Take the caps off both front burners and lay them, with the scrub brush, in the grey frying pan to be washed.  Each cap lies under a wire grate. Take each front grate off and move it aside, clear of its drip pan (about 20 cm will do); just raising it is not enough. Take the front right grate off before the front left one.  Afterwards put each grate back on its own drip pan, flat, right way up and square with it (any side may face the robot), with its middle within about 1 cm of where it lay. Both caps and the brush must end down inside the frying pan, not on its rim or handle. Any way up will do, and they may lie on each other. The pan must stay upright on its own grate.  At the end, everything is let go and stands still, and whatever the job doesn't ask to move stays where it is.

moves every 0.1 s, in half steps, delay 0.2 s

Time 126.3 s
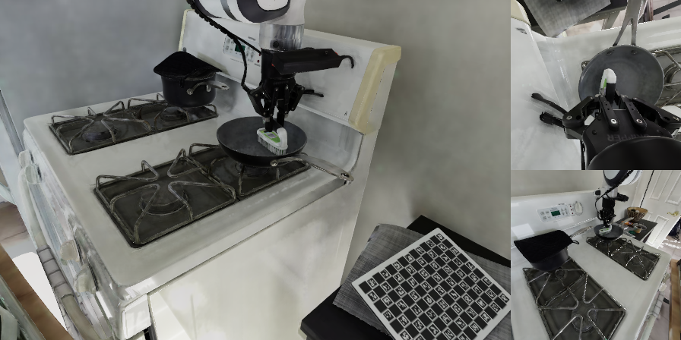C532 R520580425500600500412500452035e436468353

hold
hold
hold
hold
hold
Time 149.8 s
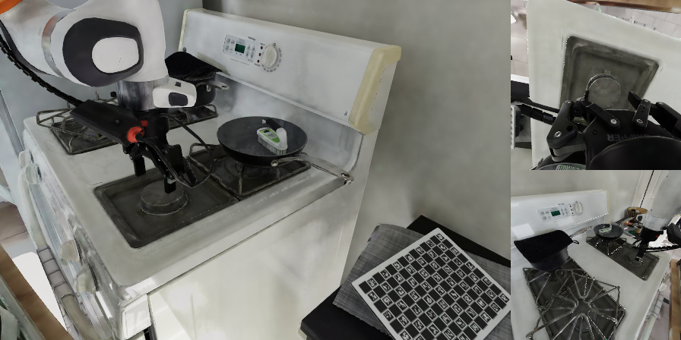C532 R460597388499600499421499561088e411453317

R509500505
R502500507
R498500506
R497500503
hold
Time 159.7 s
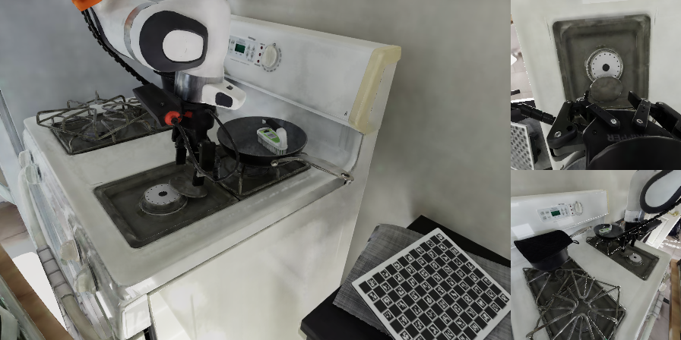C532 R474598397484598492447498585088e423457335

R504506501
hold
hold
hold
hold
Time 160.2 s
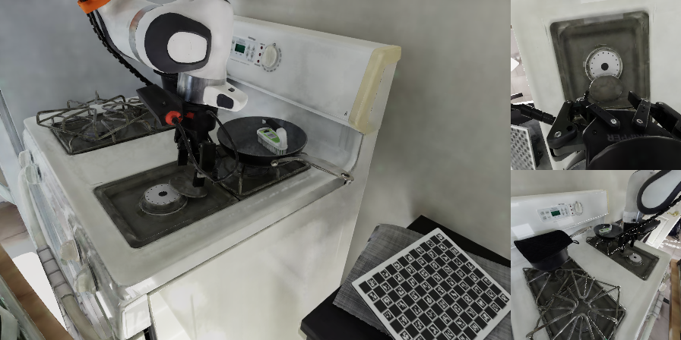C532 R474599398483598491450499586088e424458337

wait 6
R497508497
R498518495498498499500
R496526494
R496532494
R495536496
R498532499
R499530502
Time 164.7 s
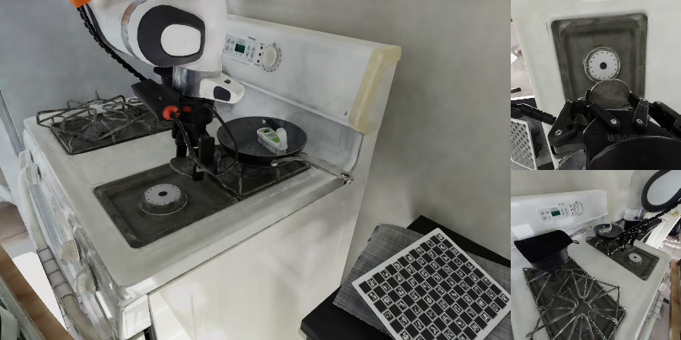C532 R474592400488599495446498584084e420456331

R527422514512488474490
R545450528512488473490
R560472539514486473490
R575488545514486475490
R586496549511488476490
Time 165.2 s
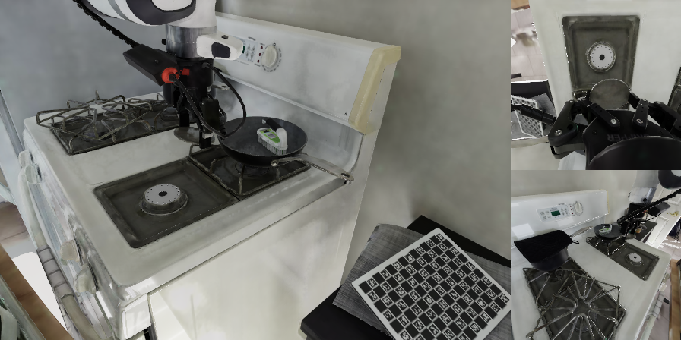C532 R479578404499600503440497580084e415454323

R596500551508488478490
R602504553508490479490
R604510554507490481490
R603514551507490481490
R579514540506492485490
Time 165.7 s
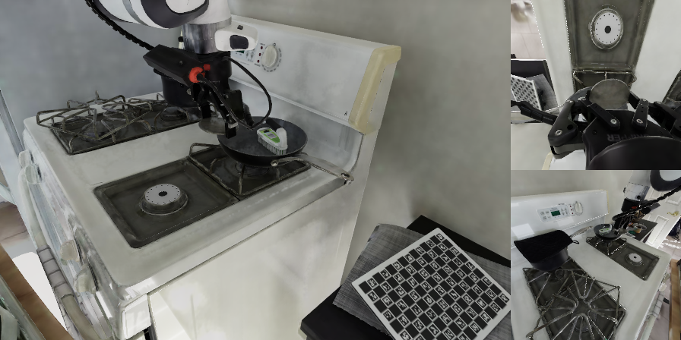C532 R493577412509599510435498576084e418455328

R557530530502494488490
R540538524501496492490
R531542520502496494490
R524532515
R519528513
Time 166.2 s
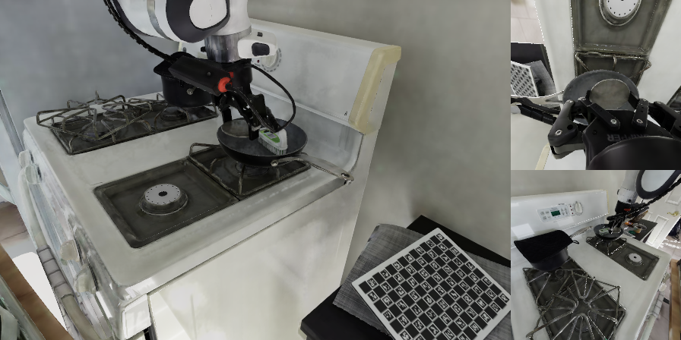C532 R502582416513598512433500574084e424457335

R515522512
R513520511
R511520511
R511520511
R509514510
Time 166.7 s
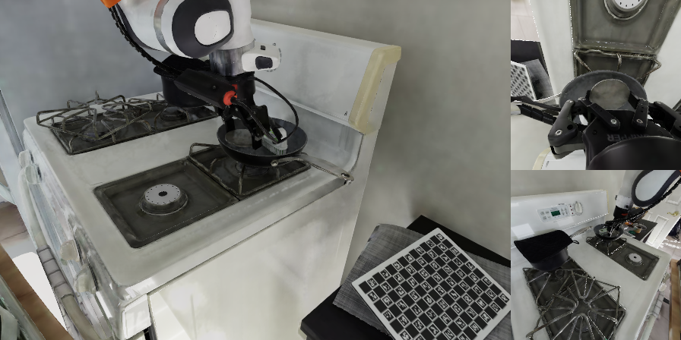C532 R503587416513598512433500574084e426459338

R509514510
R507514509
R507512511
R507508509
R507504509
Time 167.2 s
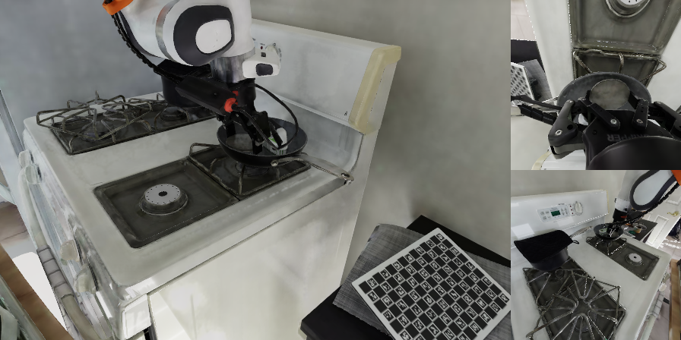C532 R504590417513598512433500574084e428459340

R507500509
R507498511
R507498511503500497514
R504500508
R502502505501500498505
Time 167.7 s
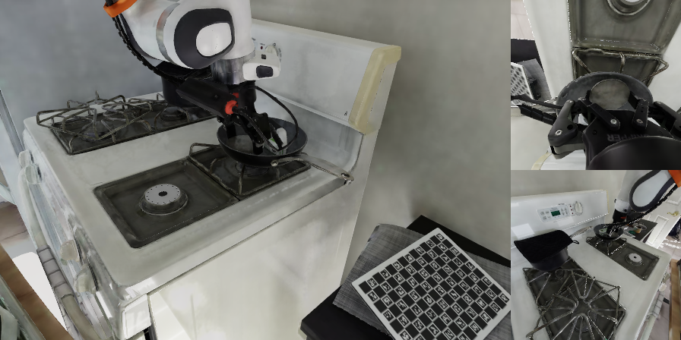C532 R504590417514598513433500574084e428460341

R500502504
hold
hold
hold
hold
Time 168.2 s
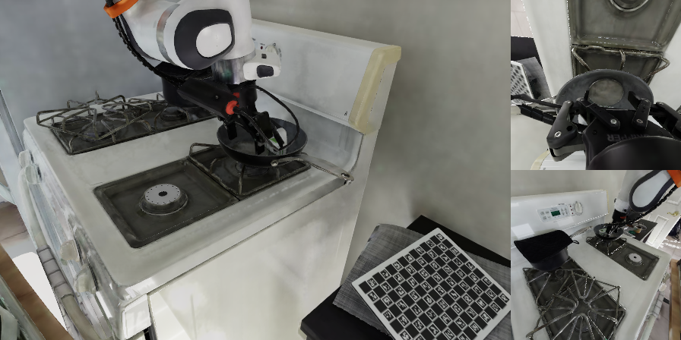C532 R505590418514598513432500574088e428460341

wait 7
R501486498
R501474498
R499446497
R496422494
R481406495
R467398496
R441422504497494503500
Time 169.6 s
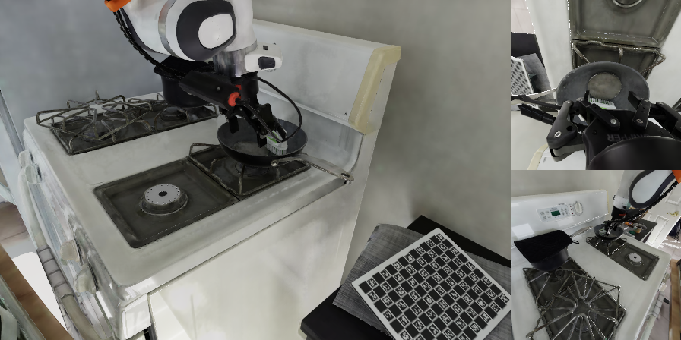C532 R506583420516598514432500573088e426459339

R419448510494486504500
R406474516492482505500
R399492518492482505500
R400500516492482505500
R401500514492482504500
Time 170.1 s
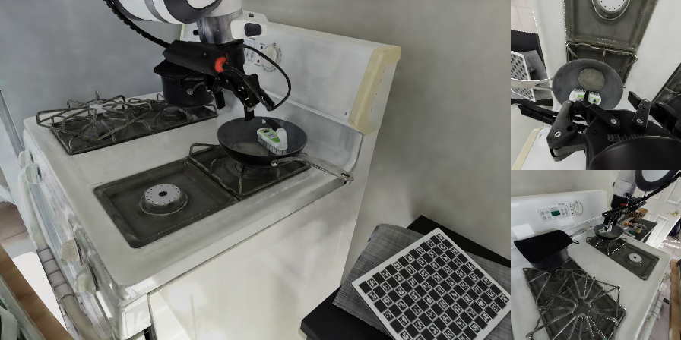C532 R495574426513598514426500568088e421456334

R403498513492482504500
R404496511490484503500
R404496511490484503500
R406496512492484504500
R406496512492482504500
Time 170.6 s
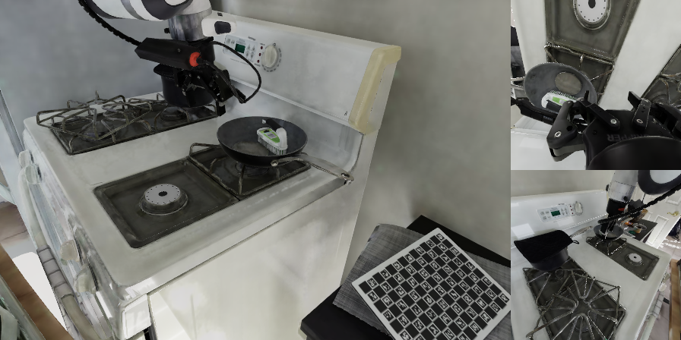C532 R478575433510599512419501558088e418456335

R408496511492482504500
R408496513492484504500
R408496513493484502500
R409496515491484501500
R410496518490484503500
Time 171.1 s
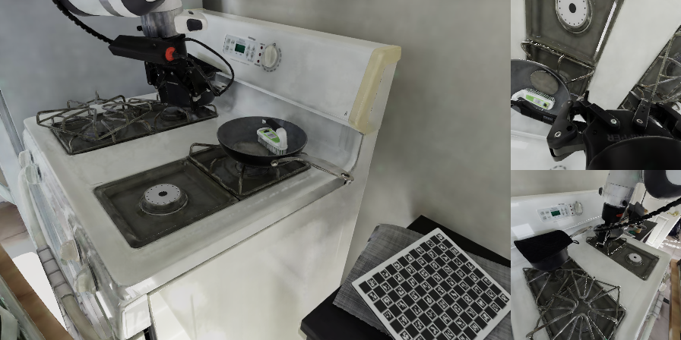C532 R461576440507599511412501548088e415456336

R414496519490484503500
R417496522490484503500
R417500527490484503500
R417502529490484503500
R416504531490484503500
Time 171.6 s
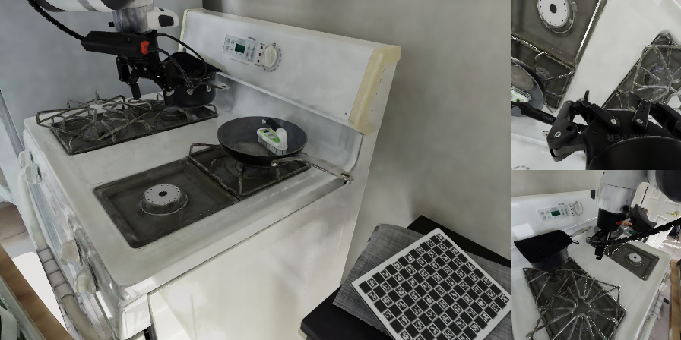C532 R444575446505599509407502537088e413456338

R418506531490484503500
R418506531490482503500
R420504532490482503500
R419504534490482503500
R419504534490482503500
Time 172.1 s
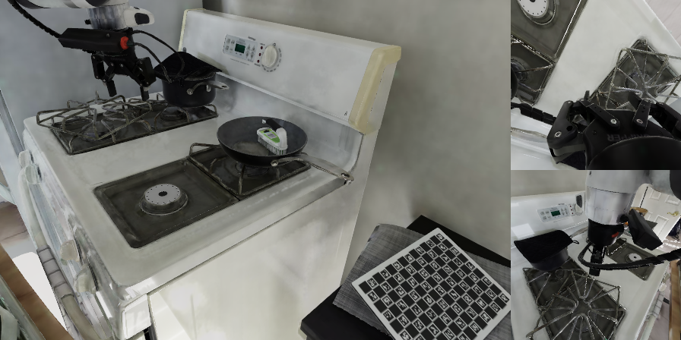C532 R427576452503600507403501525088e412458342

R419504534491482501500
R422504533489484500500
R447504523491488501500
R454502519491490501500
R462502516492492499500
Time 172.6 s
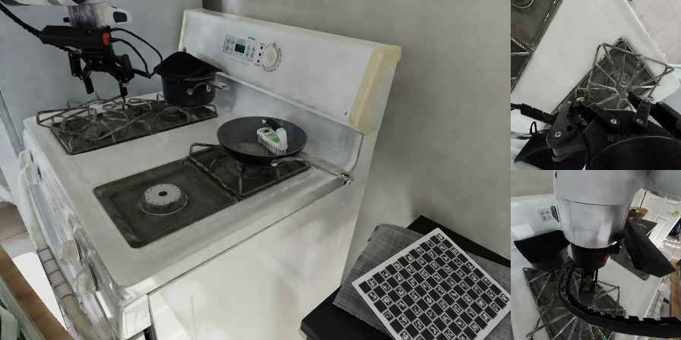C532 R411577459501600504401500514088e411460348

R465502515492492499500
R468500512492492499500
R473504509494494500500
R479508505494496500500
R484510503494496500500
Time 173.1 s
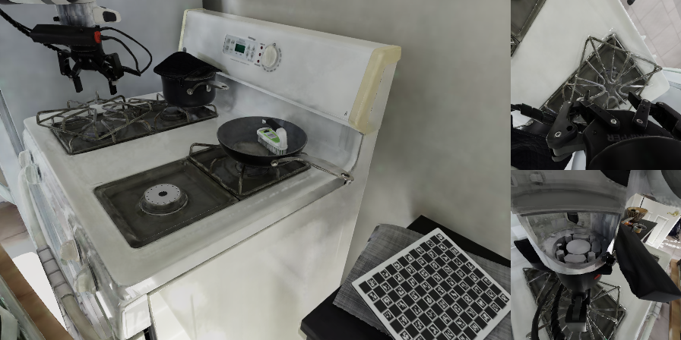C532 R404578463500600503400499509088e410462352

R487510501494496500500
R489508502494496498500
R492510499494498498500
R495512496
R498510495
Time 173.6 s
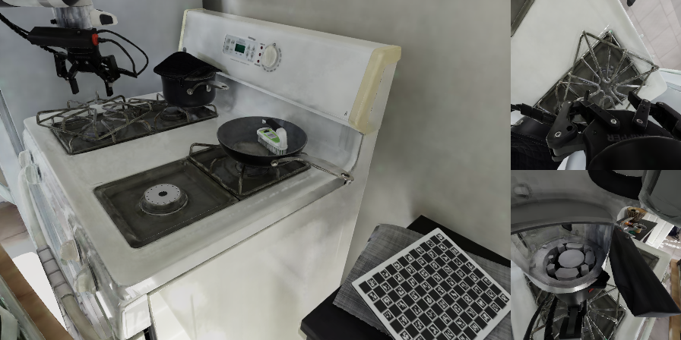C532 R401580464499600502400499506088e410463355

R500506496
hold
hold
R501498496
R500498496
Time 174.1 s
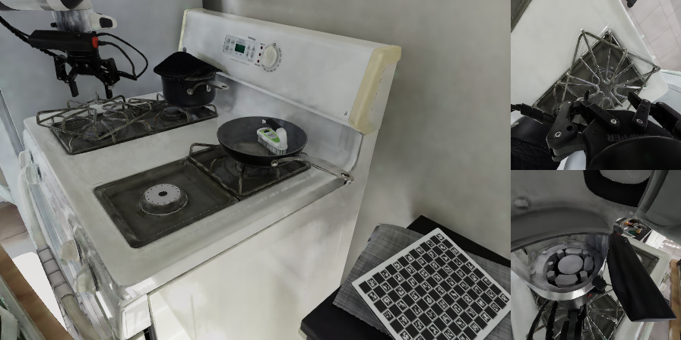C532 R401581464500600501400499506088e410463356

R500498496
hold
hold
hold
hold
